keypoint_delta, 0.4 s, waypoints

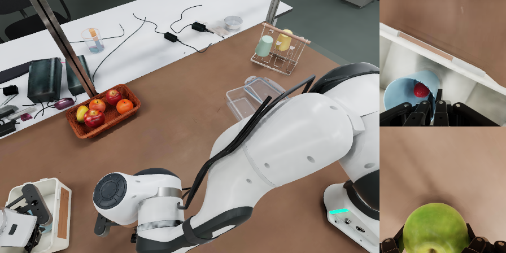R -151 746 118, 1 100 1, 1 -1 100, 80. L -471 704 86, -8 99 8, 65 11 -76, 5. Camera 773, -1 83 55, 100 1 0

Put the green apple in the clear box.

R497508501499499541498500460 L504509506494498508501499500
